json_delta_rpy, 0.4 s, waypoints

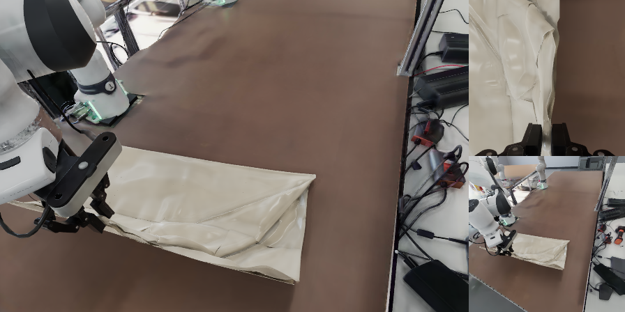R 469 -448 220, 2 1 -100, 10 -99 0, 9. Camera 833 -556 642, -34 57 -75, 91 39 -11

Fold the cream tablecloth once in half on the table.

{"arm": {"position": {"x": -29.2, "y": 158.6, "z": 37.5}, "rotation": {"roll": -10.3, "pitch": 0.1, "yaw": -1.3}, "grip": 0.00}}
